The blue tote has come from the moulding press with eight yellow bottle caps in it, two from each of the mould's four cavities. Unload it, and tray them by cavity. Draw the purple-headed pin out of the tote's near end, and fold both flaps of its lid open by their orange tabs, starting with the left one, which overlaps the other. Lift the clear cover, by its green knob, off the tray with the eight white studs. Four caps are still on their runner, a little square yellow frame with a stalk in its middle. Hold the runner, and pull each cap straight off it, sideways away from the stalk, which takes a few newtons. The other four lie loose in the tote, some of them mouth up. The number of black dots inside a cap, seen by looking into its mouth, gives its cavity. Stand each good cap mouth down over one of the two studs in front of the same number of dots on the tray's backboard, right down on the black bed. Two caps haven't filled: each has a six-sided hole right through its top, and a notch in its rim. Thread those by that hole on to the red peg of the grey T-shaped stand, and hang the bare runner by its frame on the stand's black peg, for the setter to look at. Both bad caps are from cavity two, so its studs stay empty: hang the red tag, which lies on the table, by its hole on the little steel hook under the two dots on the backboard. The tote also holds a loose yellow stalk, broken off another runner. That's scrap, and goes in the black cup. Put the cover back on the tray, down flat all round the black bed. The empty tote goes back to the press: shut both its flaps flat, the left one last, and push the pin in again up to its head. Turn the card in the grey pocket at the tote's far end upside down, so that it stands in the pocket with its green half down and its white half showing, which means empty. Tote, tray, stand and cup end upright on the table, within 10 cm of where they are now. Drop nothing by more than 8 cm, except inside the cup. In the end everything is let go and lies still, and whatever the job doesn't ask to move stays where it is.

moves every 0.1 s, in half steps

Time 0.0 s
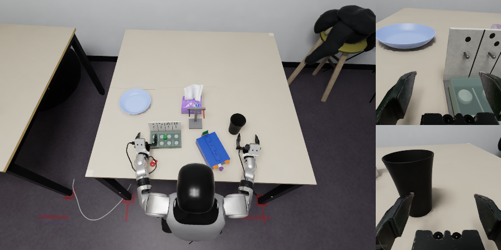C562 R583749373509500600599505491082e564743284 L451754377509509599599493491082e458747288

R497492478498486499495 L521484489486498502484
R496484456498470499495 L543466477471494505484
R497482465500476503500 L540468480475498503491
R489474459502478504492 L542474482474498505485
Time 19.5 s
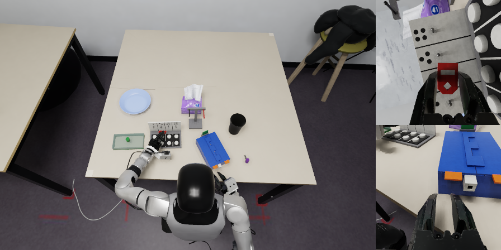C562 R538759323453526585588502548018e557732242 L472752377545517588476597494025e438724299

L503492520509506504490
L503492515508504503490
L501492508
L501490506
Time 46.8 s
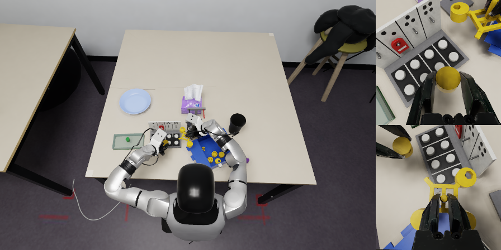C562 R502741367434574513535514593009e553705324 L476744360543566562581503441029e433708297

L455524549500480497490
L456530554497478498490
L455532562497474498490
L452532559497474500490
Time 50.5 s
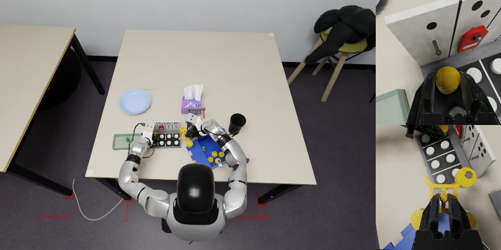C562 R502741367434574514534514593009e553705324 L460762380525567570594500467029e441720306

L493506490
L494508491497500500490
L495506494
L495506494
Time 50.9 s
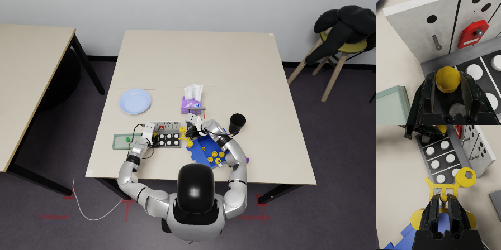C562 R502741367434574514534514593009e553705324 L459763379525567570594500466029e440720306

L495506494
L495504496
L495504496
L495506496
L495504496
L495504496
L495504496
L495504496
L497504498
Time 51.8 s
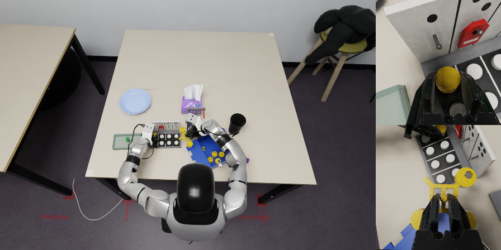C562 R502741367434574514534514593009e553706323 L459763379525567570594500466029e440720306

L497504498
L497504498
L498504499
L498504499
L498504499
hold
R487498490512510497492 L501502498498500499514
R476496482525520494492 L501502498498500499511
R463490469531526496492 L500500500500500500508
R460486464530526500492 L508486509507500498500
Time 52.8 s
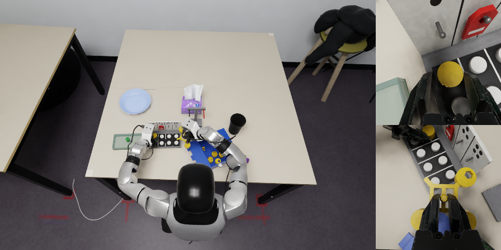C562 R498742366442574534546496589009e554711322 L458765378524570568594500467039e440720305

R463486466531528499492 L507488508507500498500
R466484469532528497492 L508488506
R470486470531526496492 L504464491505502496500
R477490475528526496492 L502442474507502498500
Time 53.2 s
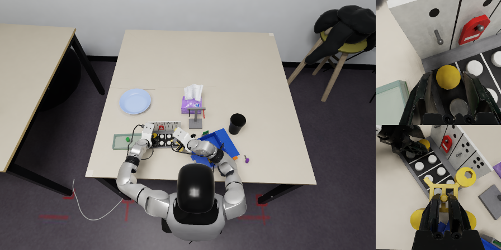C562 R492740361451566557560477577009e546722319 L458761377524567570594500467039e439720304

R485494481520518497492 L503442472505502496500
R488496483521518496492 L528462461513504493500
R489498484525522494492 L537476445523504490500
R485500483524520495492e470524477 L540474448527506488500
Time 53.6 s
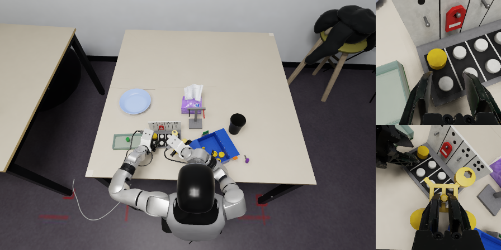C562 R488739358460558571567467566009e539728314 L461758368527563573594499466039e434717295

R496498495516514495492e492506494 L545460454533506487500
R494506491 L547458452535506487500
R488510483494494501492 L539470449530504490500
R491508486496494502492 L542460454536506490500
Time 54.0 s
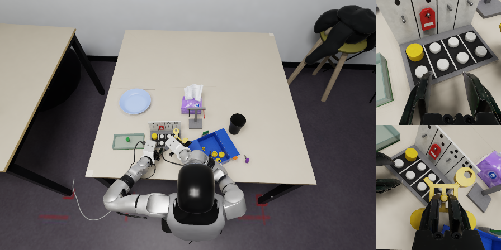C562 R489738359466554577571461559009e538728314 L467754358533548581593498464039e431716285

R493508487496494502492 L540466448536506490500
R491506486496494502492 L536472450532506492500
R493506490e513490510 L540468448533506490500
R496506492e516488512 L543472440533506490500
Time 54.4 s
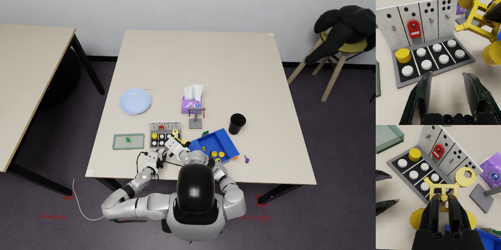C562 R488738358464555576569462561009e538728314 L473751349536531588592500462039e430717277

R493504492 L538480444527506491500
R496502495 L540482448527504491505
R503500502 L537486452523504493505
R505500504 L537490452520504493500
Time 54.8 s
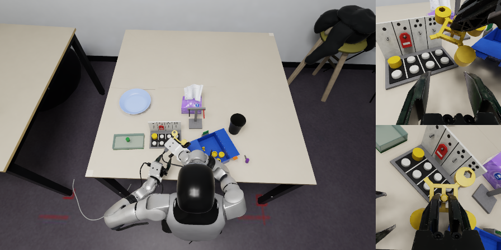C562 R487739357463555575569463562009e540727315 L478747341538515591592501461043e432722271

R503500502e513484513 L529494459516504495500
Re515482514 L526498479512498497500
L521504496508496499500
R497502498 L519508502506494499500
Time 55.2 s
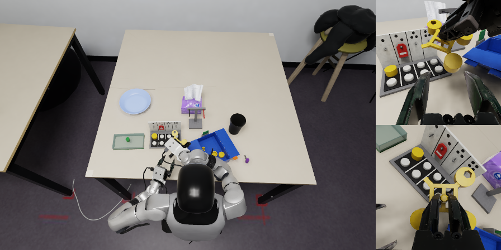C562 R488739357463555575569463562009e541725317 L482745340537504593593503463043e435727268

L516512502503496500500
L516512502503496500500
L516510502503496500500
L517512501501494498500
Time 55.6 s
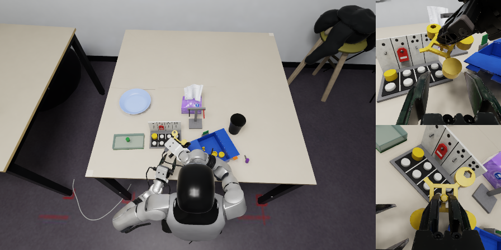C562 R487739357463555575569463562009e542725317 L484745342534499594594505466043e438732269

Re507488508 L512510497
Re507488508 L509512492
L506510489
L507510490
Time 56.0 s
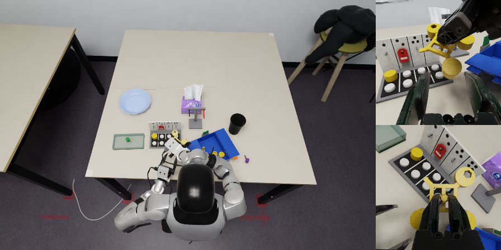C562 R488739357463555575569462562009e543724318 L484745342532499595595505468043e439733269

L507508490
L507508490
L504506491
L505502494
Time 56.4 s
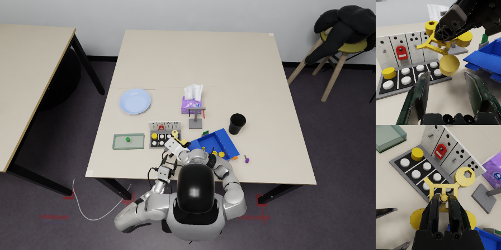C562 R488739357463555575569463562009e542724318 L485746341533500595594504467043e439733269

L502500497
hold
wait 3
L508500516496498502500
L514498534493494502500
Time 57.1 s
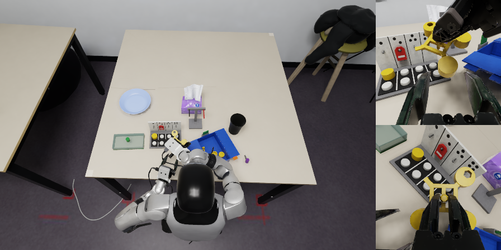C562 R487739357463555575569463562009e542723318 L486746343532500595595505468043e440734270

L517502541493496502500
L514508538494498501500
L506510522494498501460
L501510511496498502460
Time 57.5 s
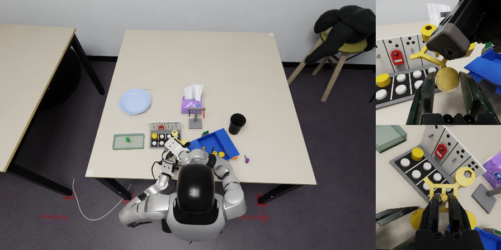C562 R488739357463555575569463562009e543723318 L488745348531502595595504469029e442737274

L500506503496500502471
L500504503499500502472
L499504502497500500472
L499504502499500502472
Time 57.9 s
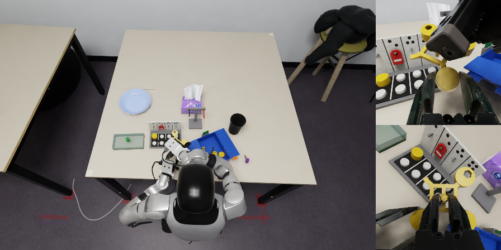C562 R488739357463555575569463562010e543723318 L488746348531502595595504469029e442737275

R502494504503502500491 L500508500496500502490
R504492508504504501491 L500514497
R507488510504506501491 L501518496493502502490
R509484514507508500491 L502520494492502504490
R511482519509508502491 L502526491491502506490
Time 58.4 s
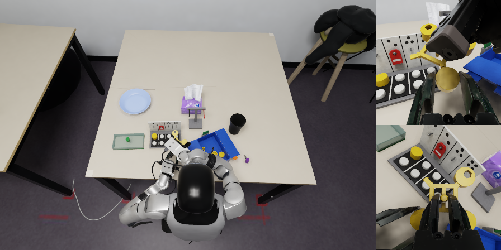C562 R488739357464555575569462561010e543723318 L489746348531503595595504469029e442737275

R511478521510510503491e507488508 L502530491489502504490
R513474525512512504491 L502530491489502504490
R511476521510510503491 L500532490488502506490
R506494509503504500492 L502510494496502502490
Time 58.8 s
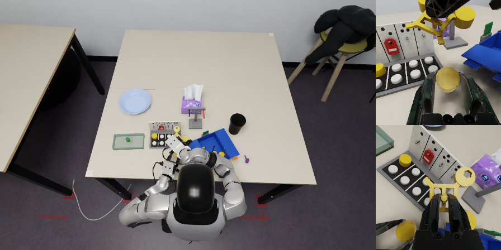C562 R490735361467550580573460555009e543722319 L489751347532510594594504467029e442737274

R509492512506506499492 L502510494496502502490
R508494509 L502506494
R507496508 L500504493
R504498505 L501502496
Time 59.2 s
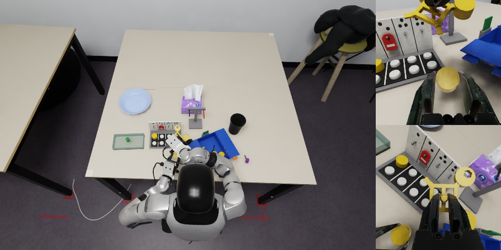C562 R490734361469549581574459553010e543721319 L489752346533512594594504467029e442737274

R504498505
R504498505
R504498505 L500496500
R502498504 L500496500
R503500502
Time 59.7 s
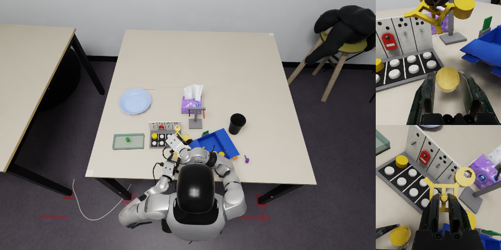C562 R490734362469549581574459553010e544721319 L489752346533512594594504467029e442737274

hold
hold
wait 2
R529498512 L500502513492502504490
R557498521 L499506527482506507490
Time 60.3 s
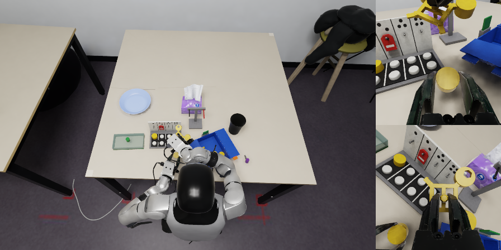C562 R494735363469549581574458553010e546721319 L490752347534514593594505465029e441737275

R566498523 L498508532480506507490
R566496523 L498506542477506507490
R568494527 L499504550474506508490
R566494525 L498500552474506508490
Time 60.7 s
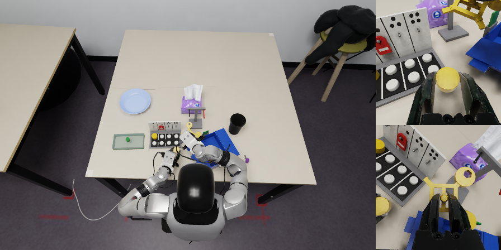C562 R507735367470550581574458553010e558719318 L490752355537527589592505460029e440735284

R536492515 L495508559467506510490
R514492508 L493508568465508513490
R501492506 L492510577461508515490
R505494506 L490514573460508512490
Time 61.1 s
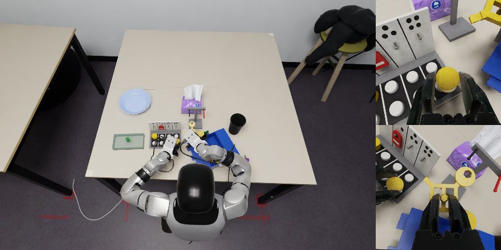C562 R509735367468550581573459554010e561719317 L490752367539546580588505453029e442731298

R505494506 L491514548471504508490
R505494506 L494516538472502507490
R504496505 L498506539478504506490
R505498504 L499498544481504505490
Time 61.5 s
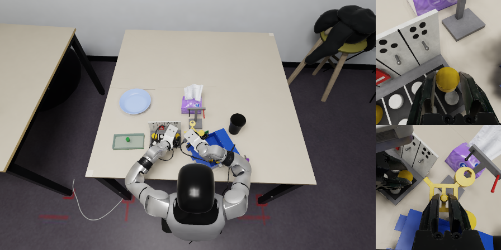C562 R509734368469549581574459553010e561719317 L490754375540559570586502450029e446727308

L496502535484502505490
L496500525489500504490
L497502518493500502490
L499502514
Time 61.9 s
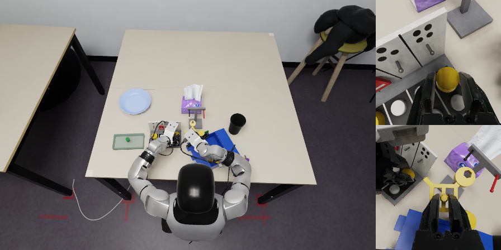C562 R509734368469549582574459553010e561719317 L490757378539566564586500448029e449724313

L502502517498500499490
L504498518
L503496520501500498490
L503496520500500500490
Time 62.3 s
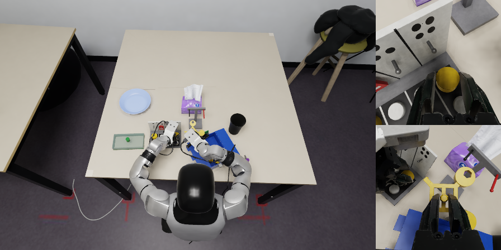C562 R509734368469549582574459553010e561719317 L489760379538568563585499448029e451725313

L503492515
L504488511
L503484510
L503484510
L503484510
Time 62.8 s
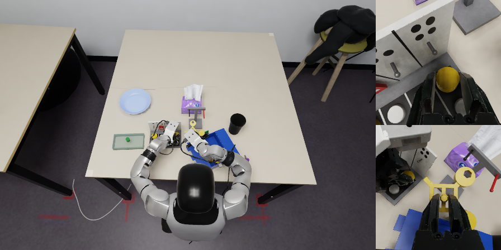C562 R509734368469549582574459553010e561719317 L490761379538569562585500448029e451724314

L503484510
L504486508
L502490507
L502492504
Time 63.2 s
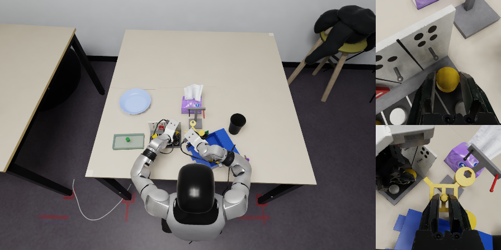C562 R509734368469549582574459553010e561719317 L490759380538568563586500448029e452724315

L500496503
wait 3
L503506500
L503512500
L503516500
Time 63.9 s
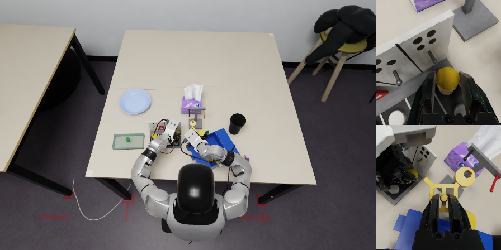C562 R509734368469549582574459553010e561719317 L490759381539567563586499448029e452724315

L498514499
L500512497
L496510495
L494510491
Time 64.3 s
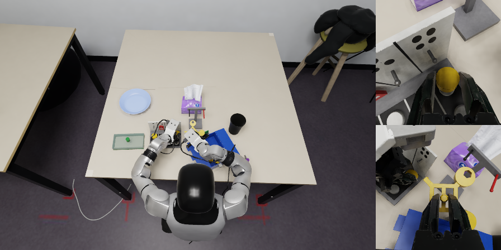C562 R509734368469549582574459553010e561719317 L491760381539567563586499448029e452725315

L494510488
L493506490
L493506492
L492510491497500500490
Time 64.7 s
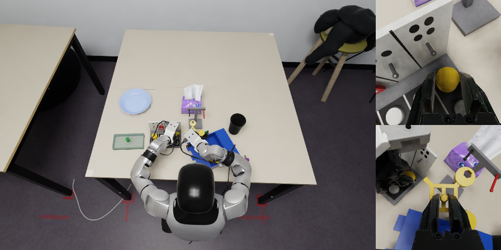C562 R509734368469549582574459553010e561719317 L490761379539567563585500448029e451725314

L495508494
L495504496
L497504498
L497504498
L497504498
L497504498
L497504498
L497504498
L497504498
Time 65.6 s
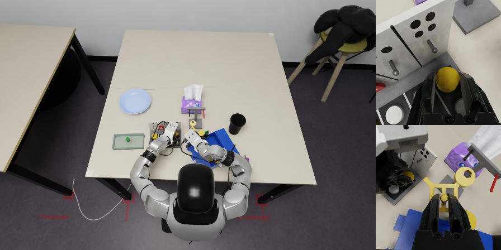C562 R510734368469549582574459553010e562718317 L489761379539567563585499448029e451725313

L497504498
L497504498
L500504497
L498502499
L498502499
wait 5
R501500496504488491491 L498502499500500500514
R504502491509478482491 L498502499500500500511
R505500486517470475491 L500502500500500500508
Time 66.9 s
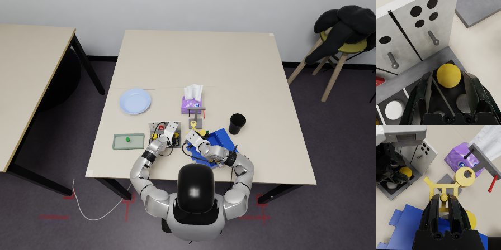C562 R511735368466549580568453557010e565716317 L488763378538569561586499448038e451725313

R499500484517466475491 L506490505
R501498486517464475491 L506492505
R498498483517464475491 L506492505
R501500486517468475491 L502466494506506502500
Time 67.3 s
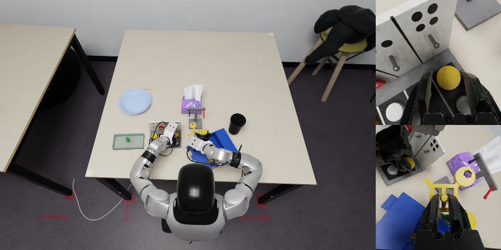C562 R513735366458548577548439564010e571711315 L489762379538568562585500448038e450725313

R501502486515468477491 L497440480508510506500
R499500489513476483491 L500442477505510506500
R502500491513476483491 L504452478511516511500
R500500487514472478491 L507464478515524517500
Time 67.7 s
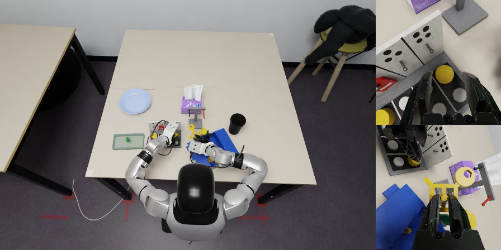C562 R513735364452548573530431565010e574707313 L488753375540567563581507442038e447721312

R506498489517468475491 L507466475520530523500
R502502484517466475491 L509472474521532526500
R505502486517466475491 L508472476522532527500
R504502485518466473491 L510472477523532525500
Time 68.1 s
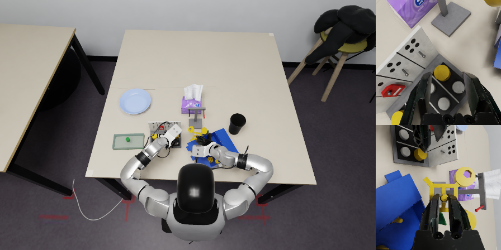C562 R515735361445549568507422562010e578702311 L490747371543565563566525429038e443717310

R504502485518466473491 L511474476523532525500
R505504486518466473491 L508474476523532525500
R507504488517466475491 L507474478522532527500
R510504487516468472491 L507474478522532527500
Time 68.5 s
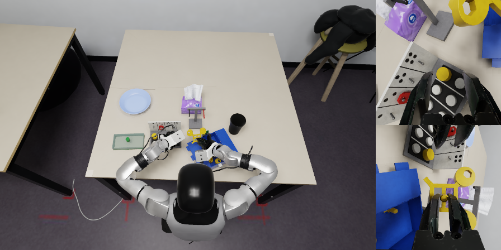C562 R515735359439551560483417553010e580698309 L492742367546563563546544423038e440713309

R510506487516468472491 L507474478521532526500
R511506489516468472491 L504476478523530525500
R511506489515468474491 L506476479523530525500
R511506489515468474491 L509476479523532525500
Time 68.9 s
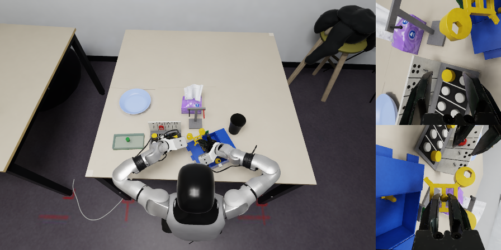C562 R516736356436556553461417540010e581696307 L493737363549562562523560423038e438708307

R509504492511478483491 L509476479523532525505
R507504498506490489491 L509478479522530527505
R505502504 L509478482522530527500
R504500505 L509480482522530527500
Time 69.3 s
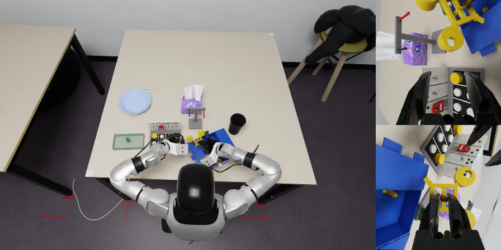C562 R517736355435558550454418534010e581695307 L496733359552561560498571430043e437704306

R504500505 L509484484521530526500
R504500505 L512484484522530524500
R504500505 L516488489522528524500
L513494493520524523500
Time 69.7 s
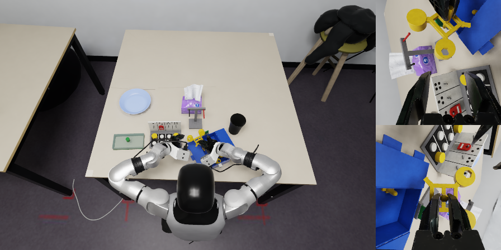C562 R517736355436558550453418534010e581695307 L499730355554561558475578442043e437702305

L512498497515518519500
L511500499512516514500
L514502501510514513500
L513502503510514513500
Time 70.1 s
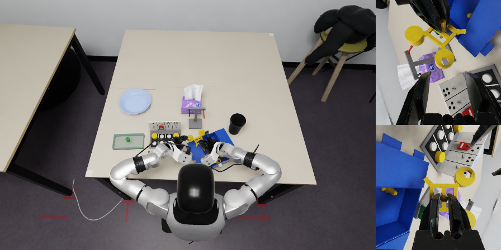C562 R517736356436558551453418534010e581695307 L502729354556561556462579452043e438702307

L511502506510512513500
L505502506508508509500
L501504506505502504500
L498502506
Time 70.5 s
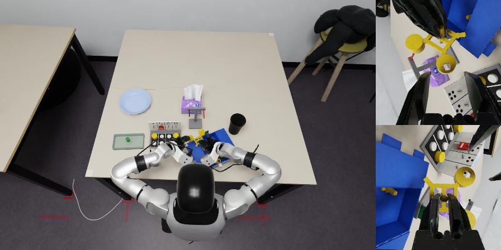C562 R517736356436558551453418534010e581695307 L504729354556562555456579457043e438702308

L498502506
L498502506
L496502505
L496502505
L496502505
L498500503
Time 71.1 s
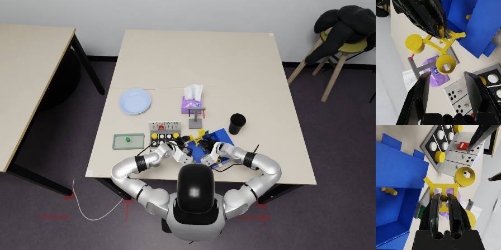C562 R517736356436558551453418534010e581695307 L504730354556561556456579457043e439702309

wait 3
L512512514500494500500
L522522527499490502500
L524530531499490502500
L512528534500490503500
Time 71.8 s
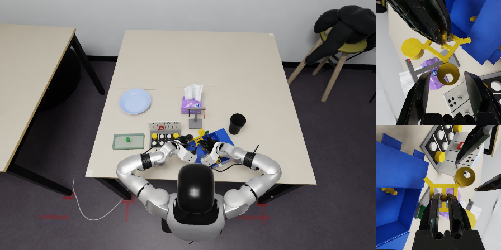C562 R517736356436558551453418534010e581695307 L508733358554562557458579455043e443705313

L505516519502496501460
L500508510502498501460
L498502503502500501471
L497502500499500502472
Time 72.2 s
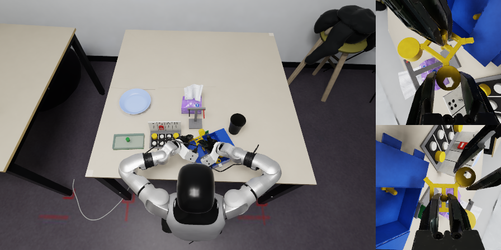C562 R518736356436558551453418534010e581695307 L508734360554561558458579455029e444706314

L497502500499500502472
R506504502500502500491 L492500504499496502490
R512508504498506499491 L487500507500494503490
R518510506498508496491 L484500511500492503490
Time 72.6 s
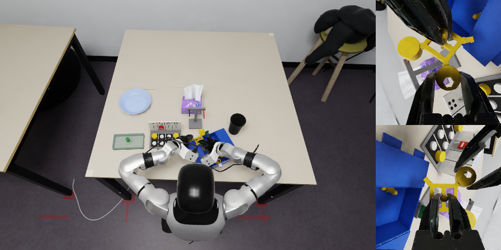C562 R518736356436558551453418534010e581695307 L508735360553562558458579455029e444706314

R524514508496510495491 L480500513500490503490
R530518510496512492491 L475498516500488503490
R533520513494514491491 L473498519502486504490
R537522514494516491491 L469496521502486504490
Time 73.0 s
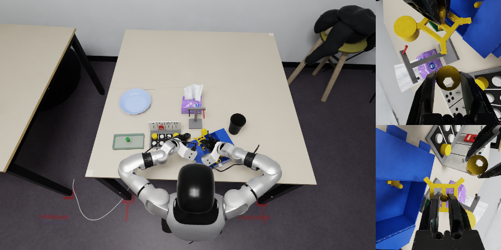C562 R521738357441561553452421538010e581695306 L505735362548563561460578452029e444706314

R526516509496510495491 L486494512503494502490
R521514506497508498491 L494494505
R521512506497508498491 L492494507503496500490
R521512506496508495491 L492494507
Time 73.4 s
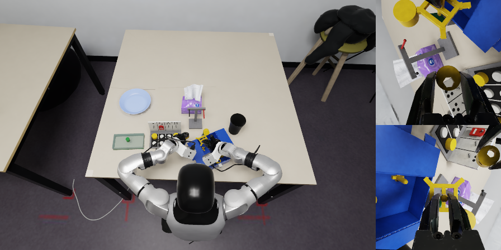C562 R523740358444563554452422540010e582695306 L503735363546563563460578451029e443706313

R520512507496508495491 L492494507503496500490
R515510504497506498491 L494494505
R509506502 L496494502
R507504500 L499494502
